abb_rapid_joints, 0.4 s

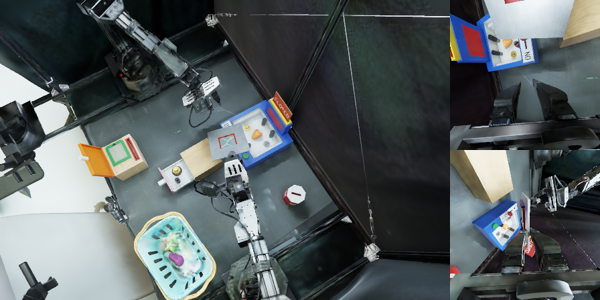R joints -18 -19 42 -11 7 -86, 136 -70 233, 28 81 -51, 4 52 85, 5. L joints 27 -12 40 10 29 31, 196 152 138, 32 -43 -84, -91 12 -40, 26. Camera -33 -301 1193, 15 26 -95, 86 -50 0
T_ROB_R: MoveAbsJ [-18.2,-18.8,42.3,-10.6,6.7,-85.7], vmax, fine, tool0;
T_ROB_R: g_MoveTo 4.7;
T_ROB_L: MoveAbsJ [27.4,-11.7,39.6,10.3,29.2,31.5], vmax, fine, tool0;
T_ROB_L: g_MoveTo 26.3;

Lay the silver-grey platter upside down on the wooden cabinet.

T_ROB_R: MoveAbsJ [-12.5,-19.4,30.5,-2.6,29.6,-86.7], vmax, fine, tool0;
T_ROB_R: g_MoveTo 0.0;
T_ROB_L: MoveAbsJ [25.6,-16.6,47.7,13.8,17.1,14.6], vmax, fine, tool0;
T_ROB_L: g_MoveTo 30.0;
